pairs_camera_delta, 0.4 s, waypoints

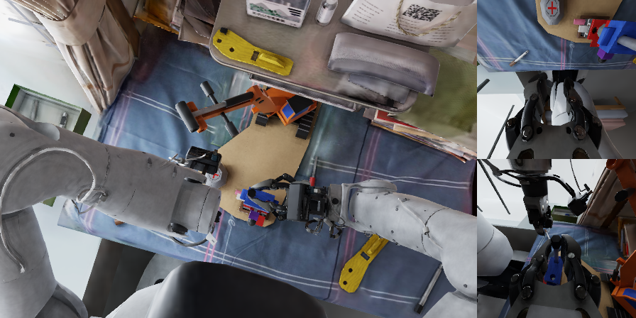R 32 71 908, -99 -10 13, 12 -98 14, 18. L -84 116 965, 1 16 99, 96 26 -5, 28. Camera 1192, 0 -16 -99

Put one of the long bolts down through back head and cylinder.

R: position x=+1 y=+6 z=+33 rotation rx=-0.1 ry=+0.0 rz=-0.1 grip=-18 | L: position x=+0 y=+0 z=+0 rotation rx=-0.1 ry=+0.0 rz=+0.0 grip=+1
